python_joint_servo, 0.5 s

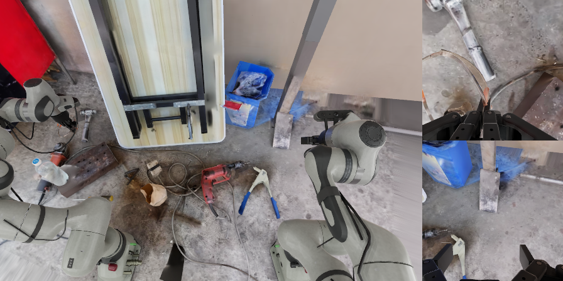R joints -3 -63 -8 -161 -3 126 -9, 347 -436 394, 48 0 -88, 2 -100 1, 88. L joints -95 -52 110 -101 54 113 16, 559 706 148, 0 0 -100, -31 -95 0, 3. Camera -159 -46 1240, 51 2 -86, 1 -100 -1
right.servo_j([-0.052, -1.108, -0.135, -2.812, -0.049, 2.191, -0.164])
right.gripper.move(0.088)
left.servo_j([-1.650, -0.903, 1.924, -1.768, 0.939, 1.969, 0.275])
left.gripper.move(0.003)

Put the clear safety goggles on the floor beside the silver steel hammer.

left.servo_j([-1.873, -1.044, 2.034, -1.385, 0.953, 1.855, 0.393])
left.gripper.move(0.000)
